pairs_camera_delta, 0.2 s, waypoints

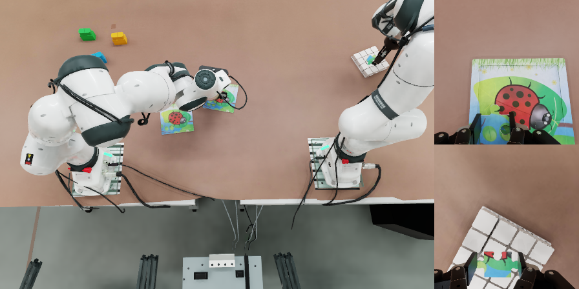R 762 -408 1288, 1 30 95, -61 75 -23, 57. L -20 -224 1260, 6 -2 100, 98 17 -6, 39. Camera 1165, -1 -30 -96

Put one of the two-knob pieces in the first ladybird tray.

R: rotation rx=+0.1 ry=+0.0 rz=+0.0 grip=-1 | L: position x=+0 y=+0 z=-1 rotation rx=+0.0 ry=+0.1 rz=+0.3 grip=-10
